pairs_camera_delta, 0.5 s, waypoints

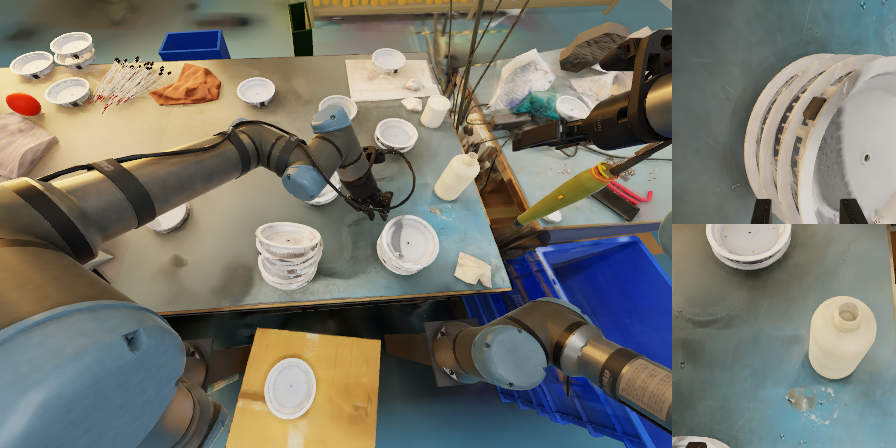R 387 -153 463, -10 -7 99, 99 -6 9, 87. L 120 -23 680, 45 58 67, 80 6 -59, 35. Camera 766, 4 -42 -91

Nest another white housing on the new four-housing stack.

L: position x=-205 y=-148 z=+101 rotation rx=+8.4 ry=-10.4 rz=-4.2 grip=-1
